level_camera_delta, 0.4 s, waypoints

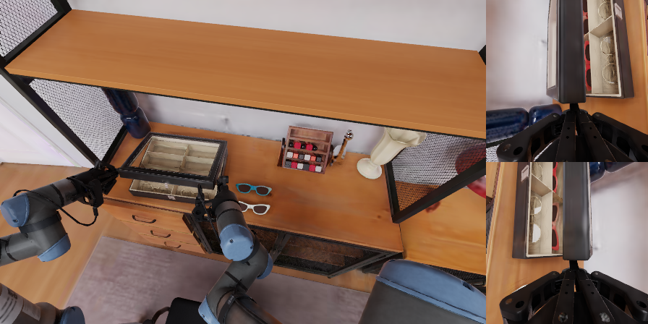R -80 732 378, -22 54 81, 8 -82 57, 0. L -440 733 429, 44 54 72, -8 82 -57, 0. Camera 855, 0 85 53, 100 0 0

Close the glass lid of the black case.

R496526491500499500499 L500526492500500500499
